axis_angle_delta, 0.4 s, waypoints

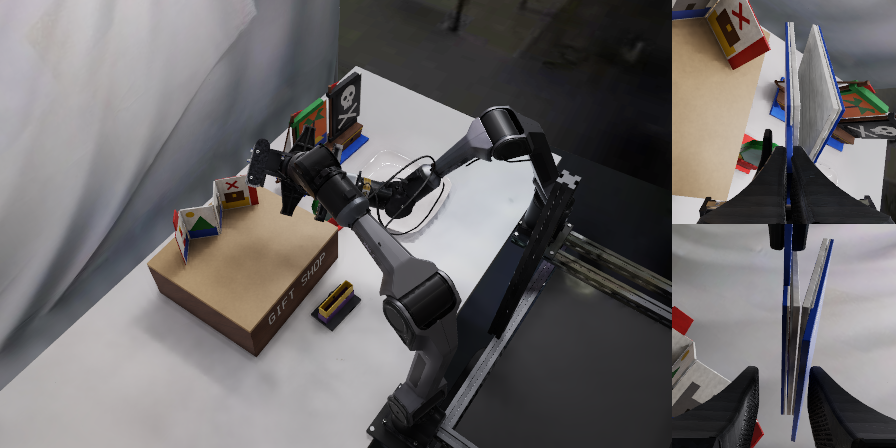R 431 95 288, 80 52 30, 25 -75 62, 26. L 406 140 354, 60 -38 -71, 23 -76 61, 2. Camera -109 693 1158, 36 -49 -79, -81 -59 0

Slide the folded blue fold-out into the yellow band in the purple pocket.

right position: -1.8 0.1 1.3; rotation: -0.21 0.73 -0.65 9.0; gripper: 3.3
left position: 0.0 0.1 -0.1; rotation: 0.90 -0.07 -0.43 0.7; gripper: 0.0
